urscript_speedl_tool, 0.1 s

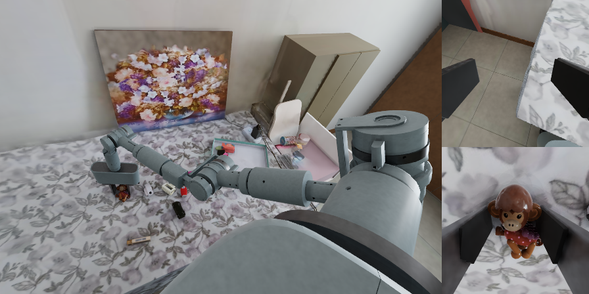R -296 844 459, -5 100 2, 100 4 8, 53. L -609 753 -37, -50 73 47, 68 0 73, 88. Base. Head -48 52. Camera 862, 11 74 67, 99 -15 0

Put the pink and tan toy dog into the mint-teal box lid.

speedl(in_tool([0.011, -0.004, -0.040, 0.03, 0.02, 0.02]), a=5) # right
rq_move(103) # right
speedl(in_tool([0.000, 0.000, 0.000, 0.00, 0.00, 0.00]), a=5) # left
rq_move(3) # left
set_base([0.000, 0.000, 0.00])
set_head([0.00, 0.00])
